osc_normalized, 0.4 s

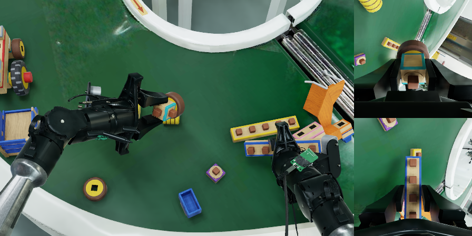R 409 -106 100, 60 24 -76, 68 33 65, 31. L 413 133 194, 58 -63 -51, 60 -9 79, 31. Camera 10 22 1019, 42 9 -90, 20 -98 0

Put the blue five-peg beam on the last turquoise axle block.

[-0.055, 0.224, 0.140, -0.171, -0.418, 0.455, 1.00, -0.046, -0.183, -0.001, 0.104, -0.035, -0.207, 1.00]
